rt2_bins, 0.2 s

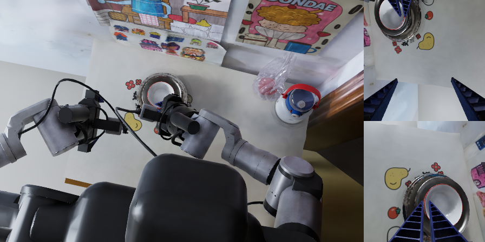R 342 114 73, 28 58 -76, 96 -9 28, 12. L 259 259 160, 23 -20 -95, -97 -3 -23, 103. Camera 99 -12 1435, 16 3 -99, 19 -98 0

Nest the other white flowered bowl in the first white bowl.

0 125 121 145 128 128 128 197 128 128 128 128 128 128 0
